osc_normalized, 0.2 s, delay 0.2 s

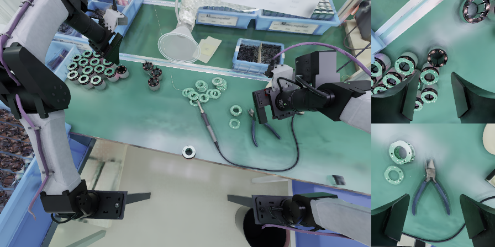R 303 -265 77, 47 15 -87, 33 -94 1, 87. L 528 310 107, 32 -28 -91, -70 -71 -3, 54. Camera 52 1 556, 39 3 -92, 3 -100 -2

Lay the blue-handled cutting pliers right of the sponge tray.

[0.000, 0.000, 0.000, 0.000, 0.000, 0.000, -1.00, -0.002, -0.003, 0.005, 0.001, -0.005, -0.003, -0.24]
